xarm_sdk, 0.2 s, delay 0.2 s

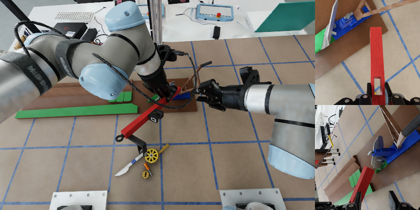R 458 -150 243, 44 62 -65, -35 -55 -76, 43. L 456 -29 232, -11 -29 -95, -50 -81 30, 21. Camera 219 -14 696, 41 3 -91, -2 -100 -5
right.set_servo_cartesian([458.0, -150.3, 243.5, -130.7, -1.1, -34.1])
right.set_gripper_position(418)
left.set_servo_cartesian([455.9, -29.3, 231.8, 162.3, -2.9, -30.6])
left.set_gripper_position(202)

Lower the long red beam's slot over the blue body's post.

right.set_servo_cartesian([458.1, -150.4, 243.6, -130.7, -1.1, -34.1])
right.set_gripper_position(416)
left.set_servo_cartesian([461.7, -28.4, 234.9, 162.2, -3.0, -30.6])
left.set_gripper_position(0)
